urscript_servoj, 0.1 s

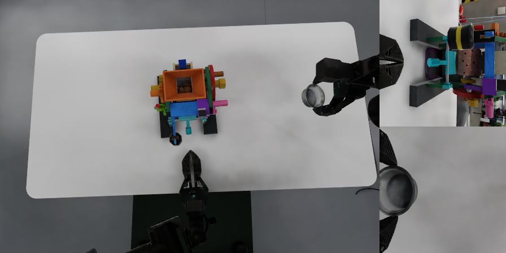R joints -49 -56 49 -77 8 17 80, 497 -393 97, 3 22 -98, 99 -11 0, 78. L joints -1 20 -72 -94 18 -11 72, 334 -4 26, 96 5 -29, 6 -100 0, 0. Camera 284 -8 867, 17 1 -99, -3 -100 -1
servoj([-0.8515, -0.9769, 0.8482, -1.3452, 0.1342, 0.3001, 1.3977]) # right
rq_move(45) # right
servoj([-0.0201, 0.3429, -1.2512, -1.6391, 0.3228, -0.1910, 1.2554]) # left
rq_move(255) # left

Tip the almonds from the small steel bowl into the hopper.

servoj([-0.8616, -0.9512, 0.9073, -1.3458, 0.2211, 0.3390, 1.3867]) # right
rq_move(83) # right
rq_move(254) # left
